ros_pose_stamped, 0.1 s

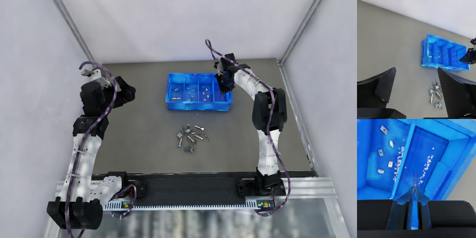R 483 -181 71, 41 14 -90, 31 -95 0, 5. L 332 267 300, 92 -14 -37, 2 -92 39, 84. Camera -149 21 952, 47 3 -88, -1 -100 -4
right_pose: {position: {x: 0.4835, y: -0.1811, z: 0.0705}, orientation: {x: -0.963, y: -0.152, z: -0.218, w: 0.036}}
right_gripper: {position: 0.0053}
left_pose: {position: {x: 0.3324, y: 0.2674, z: 0.3004}, orientation: {x: 0.819, y: 0.119, z: 0.537, w: 0.163}}
left_gripper: {position: 0.0844}

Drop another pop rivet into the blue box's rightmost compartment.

right_pose: {position: {x: 0.4880, y: -0.1807, z: 0.0743}, orientation: {x: -0.962, y: -0.150, z: -0.225, w: 0.035}}
right_gripper: {position: 0.0000}
